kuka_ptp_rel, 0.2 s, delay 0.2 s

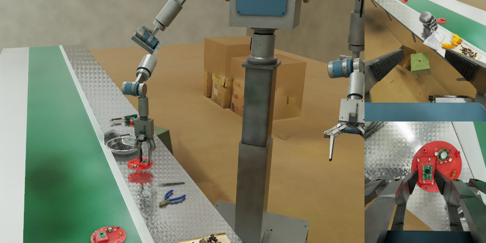R joints 106 -54 -124 -58 45 61 -2, 254 -471 53, 0 0 -100, 12 -99 0, 38. L joints -80 -88 105 -111 16 57 -19, 561 406 353, 73 3 -69, 2 -100 -3, 92. Torso joints 354. Base. Camera 1733 378 875, -86 -38 -34, -41 91 0

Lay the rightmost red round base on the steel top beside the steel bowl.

R: PTP_REL {A1 -2.50, A2 -0.05, A3 2.25, A4 -1.49, A5 -1.77, A6 -0.03, A7 -0.08}
R: GRIP(20.3)
